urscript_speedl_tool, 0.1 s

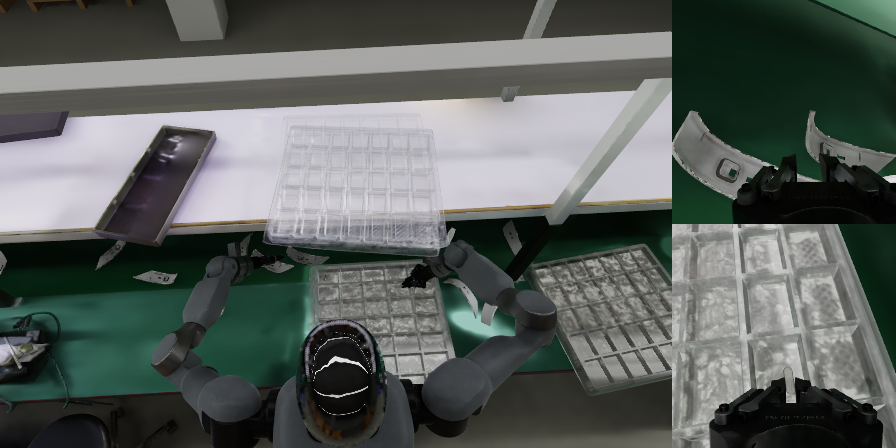R 234 1389 658, -53 85 5, 9 0 100, 10. L -258 1379 783, 54 65 54, 82 -55 -17, 24. Camera 1429, -2 83 56, 100 2 0

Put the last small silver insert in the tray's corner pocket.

speedl(in_tool([0.138, 0.024, 0.010, -0.19, 0.06, 0.23]), a=5) # right
rq_move(255) # right
speedl(in_tool([0.000, 0.000, 0.000, 0.00, 0.00, 0.00]), a=5) # left
rq_move(196) # left
